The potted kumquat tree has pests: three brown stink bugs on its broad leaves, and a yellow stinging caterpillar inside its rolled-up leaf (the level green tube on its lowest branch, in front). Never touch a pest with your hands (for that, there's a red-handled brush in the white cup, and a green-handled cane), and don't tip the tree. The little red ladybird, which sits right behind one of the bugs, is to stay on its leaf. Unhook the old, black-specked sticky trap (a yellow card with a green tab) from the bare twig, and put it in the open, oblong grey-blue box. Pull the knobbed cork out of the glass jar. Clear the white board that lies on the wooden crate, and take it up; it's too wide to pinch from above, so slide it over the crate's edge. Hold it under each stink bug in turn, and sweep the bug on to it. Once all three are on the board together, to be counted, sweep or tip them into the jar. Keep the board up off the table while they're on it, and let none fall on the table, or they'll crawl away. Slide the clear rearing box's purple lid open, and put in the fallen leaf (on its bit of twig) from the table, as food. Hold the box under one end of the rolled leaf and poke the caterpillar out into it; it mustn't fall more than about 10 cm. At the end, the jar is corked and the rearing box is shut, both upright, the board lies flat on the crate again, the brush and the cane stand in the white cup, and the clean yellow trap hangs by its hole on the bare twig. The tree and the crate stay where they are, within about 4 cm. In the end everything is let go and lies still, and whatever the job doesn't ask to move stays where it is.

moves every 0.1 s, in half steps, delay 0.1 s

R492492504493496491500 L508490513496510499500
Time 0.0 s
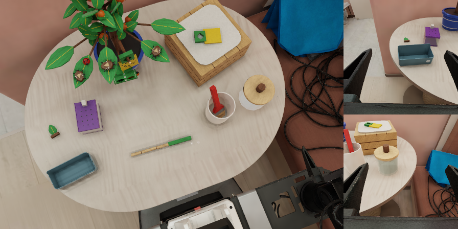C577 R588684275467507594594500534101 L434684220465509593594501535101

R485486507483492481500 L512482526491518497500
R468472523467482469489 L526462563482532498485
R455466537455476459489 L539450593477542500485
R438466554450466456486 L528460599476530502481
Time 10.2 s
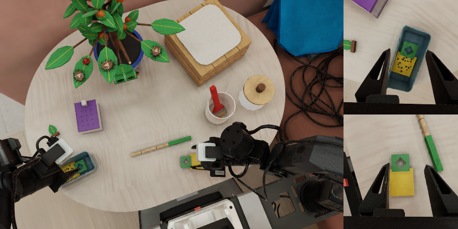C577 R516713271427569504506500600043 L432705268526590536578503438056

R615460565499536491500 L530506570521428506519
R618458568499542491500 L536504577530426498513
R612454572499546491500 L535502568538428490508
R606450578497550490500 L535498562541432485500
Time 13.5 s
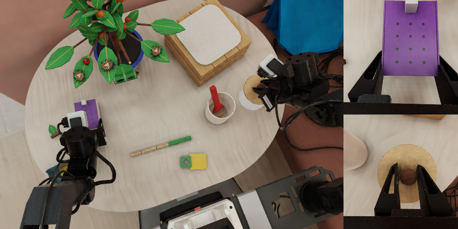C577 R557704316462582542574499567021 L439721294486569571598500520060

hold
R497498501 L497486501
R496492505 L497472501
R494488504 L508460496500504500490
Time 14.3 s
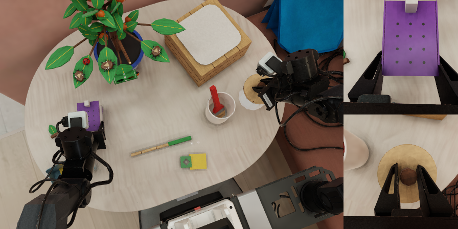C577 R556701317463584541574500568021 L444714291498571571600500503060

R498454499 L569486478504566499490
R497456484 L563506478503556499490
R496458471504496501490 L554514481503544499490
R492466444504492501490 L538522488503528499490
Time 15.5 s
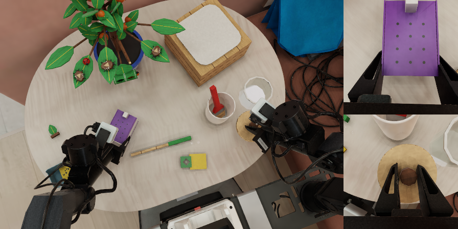C577 R550709289457582538566500575021 L460721286531569565590500457060

R498556482
R501542492
R502538494
R501522496498500499521
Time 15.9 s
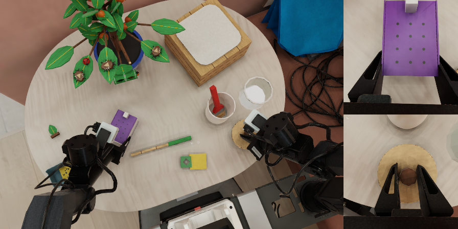C577 R549718286457582537565500576021 L460721286531569565590500457060

R503510499499500497521
R499500502500500500515
hold
hold
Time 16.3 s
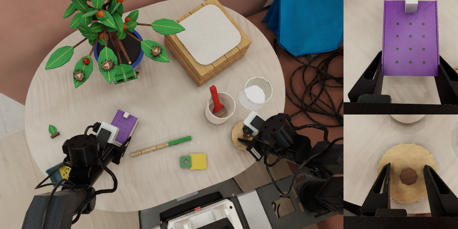C577 R550720286458583537565500576041 L461721286531569565590500457060

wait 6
R503482497
R506466496
R499446496
R495438496502498505500
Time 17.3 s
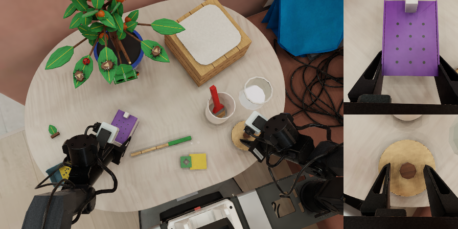C577 R551715285459584535565500576041 L461721286531569565590500457060

R476446491501492509500
R459456490498488512500
R426470482493480514500
R399478479491476518500
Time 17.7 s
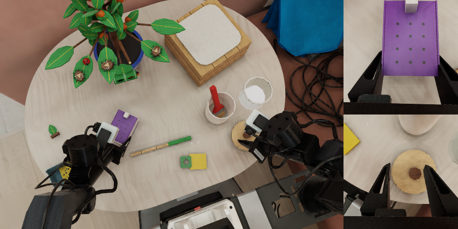C577 R543706283450581530559506581041 L461721286531569565590500457060

R374486483493474519500
R362490489498476518500
R356494506503482516506
R356500516507488515506
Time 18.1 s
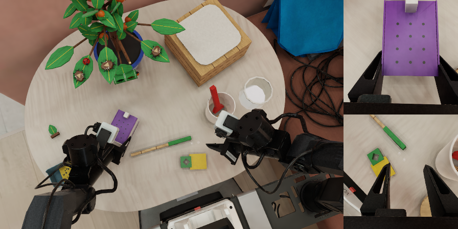C577 R517702281435573520544514589043 L461721286531569565590500457060

R359506532513496517505
R362512542515498516500
R367518552519502518500
R368520559523506519500
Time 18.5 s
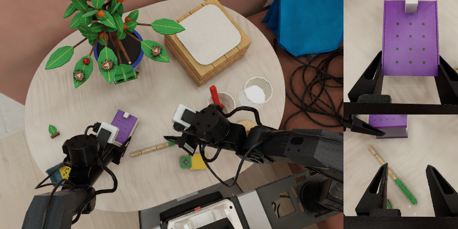C577 R490702290426561528542509590048 L461721286531569565590500457060

R376524555523506519500
R382524551522504521500
R415522535516504514500
R444520520509502510500
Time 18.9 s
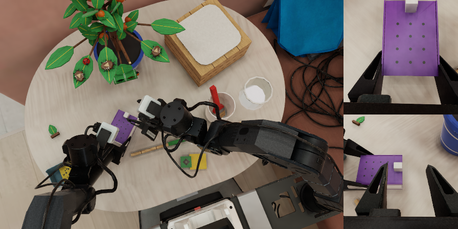C577 R468704301420545540545501589048 L461721286531569565590500457060

R472510507505500504500
R489502502
hold
hold
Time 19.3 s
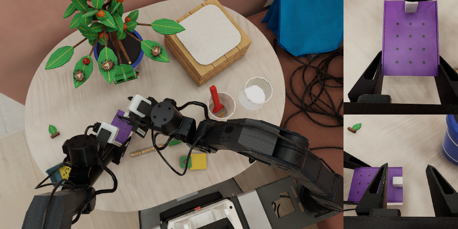C577 R465706302419543541545501589048 L461721286531569565590500457060

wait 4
R496514499500496500500
R492526499501494498500
R496540501
R499544504
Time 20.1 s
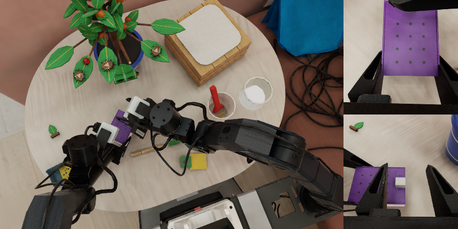C577 R464708301418542539543499590048 L461721286531569565590500457060

R511530517500512500500
R521518529500524500500
R526506535499530502500
R528502540501532503500
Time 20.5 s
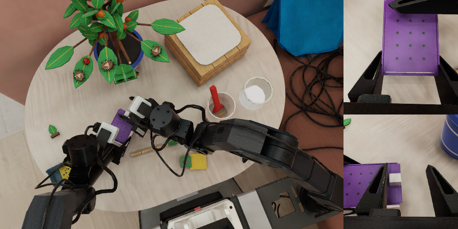C577 R466712305424542550554499584048 L461721286531569565590500456060

R531502543501532503500
R531502543501530503500
R526502541501520503500
R524504540499510502500
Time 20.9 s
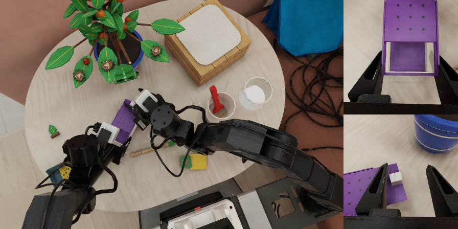C577 R471711312433540563568499573048 L461721286532569565590500456060

R521494525
R517484506
R513476492
R512470490
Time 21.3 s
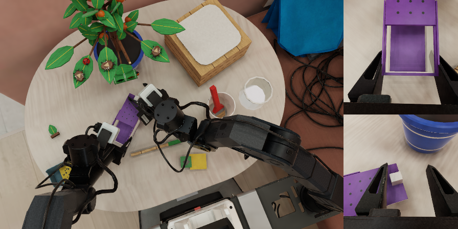C577 R474710314435540564570500571048 L461721285533569565590499455060

R508480494
R503492497
hold
R503504499
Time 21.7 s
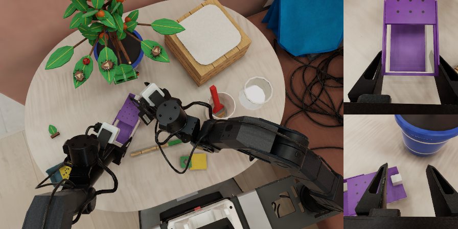C577 R475707314435539565570500571048 L461721286532569565590500456060

R503504499
R503504499
hold
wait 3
R508488494499500497500 L500500500500500500517
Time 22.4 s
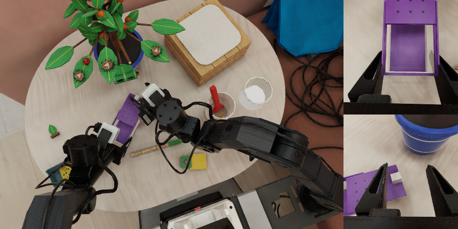C577 R475707314435540565570500571048 L461721286532569565590500456060

R517474489496500494500 L500500500500500500517
R538436477489502494500 L498484495500500500512
R554402468484502496500 L495468490
R568382471480502503500 L490442488
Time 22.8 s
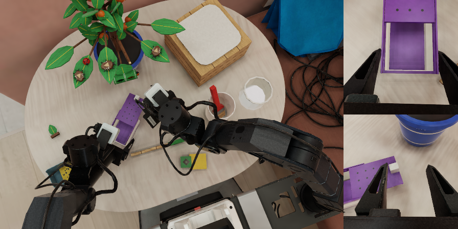C577 R482701309439550562572501570048 L461719284532570564590499456076

R576382478473502510500 L483426488502498501500
R585406494471506509507 L470432494500486500500
R591422513472508507507 L460446500498478499500
R591446526466514505515 L436470507491464497487
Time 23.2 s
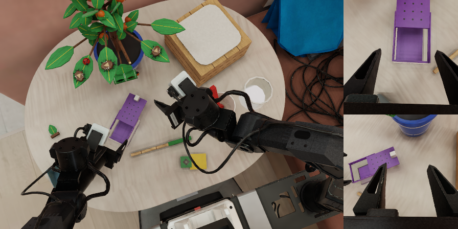C577 R497684305438560550572519567054 L456707282527571566593499463076

R591464537460522505512 L416484510484450496487
R585482554451538506518 L386504510475430498478
R582496568445550506513 L369520508469418497484
R571508581443562505517 L369530504471418498485
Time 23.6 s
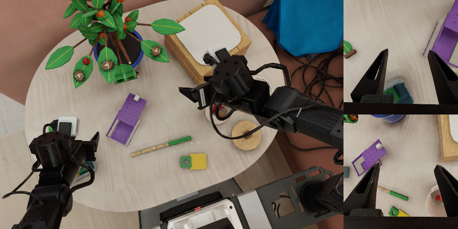C577 R514681313446574540584541536076 L434707284498581559599494511049

R562522588439574504511 L375534500474422501492
R549536588442580503515 L409522499482446502500
R545544588447584500510 L442512501491468501500
R535558587455584496509 L473504499497484501500
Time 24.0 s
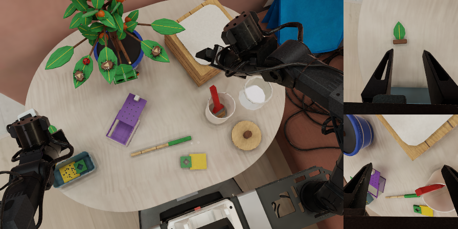C577 R526686328465589530583545466095 L415712283476587542587499550041

R528566587460582492505 L489500500
R516568567473560492500
R507566551486542493500
R503562527493522495500
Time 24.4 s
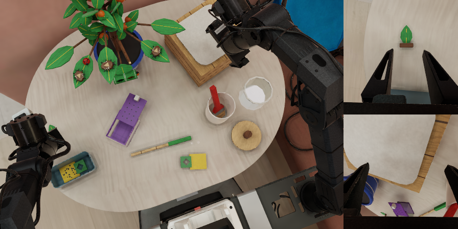C577 R530698341482595524558530424099 L414712284475587542586500552041

R500556513
R503544503
R506532502
R505520504
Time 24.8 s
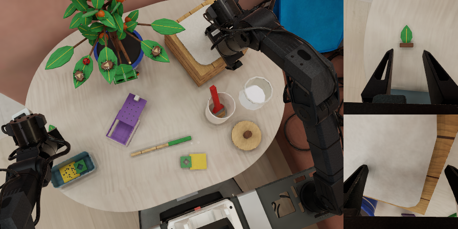C577 R529705343482595526556531423099 L414712284475587542585499552041

R506516500
R507516498
R509516499
R509516499
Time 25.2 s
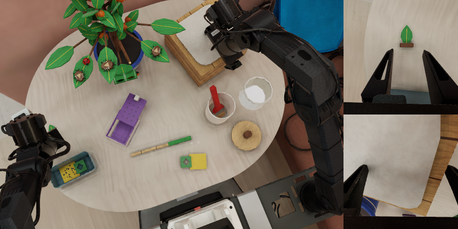C577 R529705343482595526556532423099 L414711284475587542585499552041

R507516498495500496500
R506514500
R506514500
R506514500
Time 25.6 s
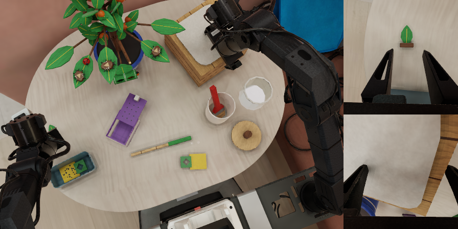C577 R529705343482595526556531423099 L414711284475587542585499552041

R506514500
R506514500
R506514500
R506514500
R506514500
R512514491 L499512502
R519514483 L497524503
R527514472 L494546506
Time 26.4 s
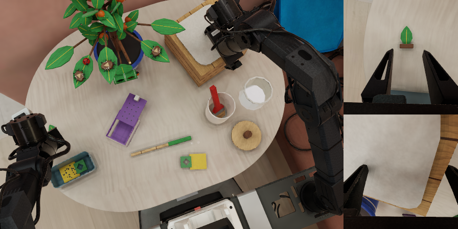C577 R529705343481594527555533424100 L414713284475587543585499552041

R536512460493502495500 L494562506
R538512454491502495500 L496558505
R537510451491500495500 L497546503
R531512456493500495500 L497532503
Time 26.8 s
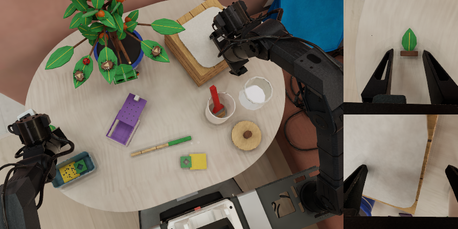C577 R533705338480594528555534423101 L412723286474587542585500553041

R529512460493500495500 L499526504
R522496469492500493500 L500518500
R514480478492500493500 L501508498
R507478487505498504486 L501502498498500499479
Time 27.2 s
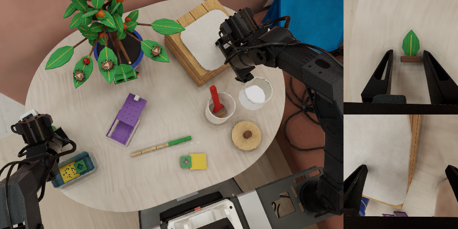C577 R537705333484596524555529422101 L412726286474587541585500553041

R498474499522498516486 L502502501500500500479
R499478497532500524476 L502504501500502500489
R499478497537500528482 L503504499
R499480497539498529475
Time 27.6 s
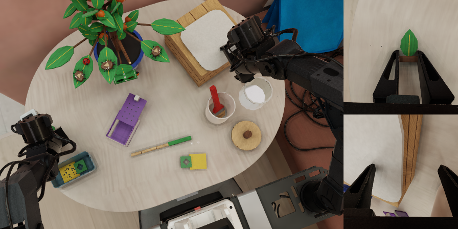C577 R537705333472588540551548429073 L412726287474587542585500553025

R499480497540498529482
R499482497539500527475 L501502498498500499506
R499482497537500526483
R498484499535498525487
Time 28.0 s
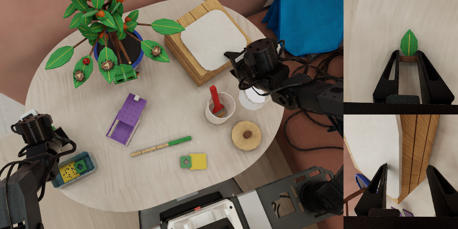C577 R537704333458569559540573444041 L412726287474587542585500553025

R499486497534498525494
R498486499529500521500
R498490499526500518500
R496490501515498512500
